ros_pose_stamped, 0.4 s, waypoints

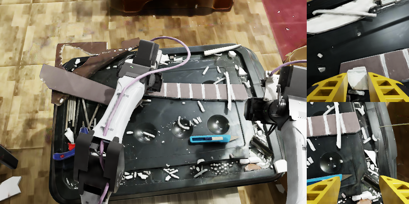R 398 -273 148, 42 -4 -91, -8 -100 0, 51. L 545 51 66, 47 -11 -88, -20 -98 2, 26. Camera 71 17 866, 44 2 -90, 2 -100 -2
right_pose: {position: {x: 0.3984, y: -0.2733, z: 0.1478}, orientation: {x: 0.976, y: -0.041, z: 0.216, w: 0.010}}
right_gripper: {position: 0.0512}
left_pose: {position: {x: 0.5455, y: 0.0515, z: 0.0657}, orientation: {x: 0.963, y: -0.098, z: 0.247, w: 0.034}}
left_gripper: {position: 0.0261}

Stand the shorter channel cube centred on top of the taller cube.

right_pose: {position: {x: 0.3985, y: -0.2732, z: 0.1476}, orientation: {x: 0.976, y: -0.041, z: 0.216, w: 0.010}}
right_gripper: {position: 0.0518}
left_pose: {position: {x: 0.5442, y: 0.0500, z: 0.0588}, orientation: {x: 0.964, y: -0.095, z: 0.246, w: 0.027}}
left_gripper: {position: 0.0219}
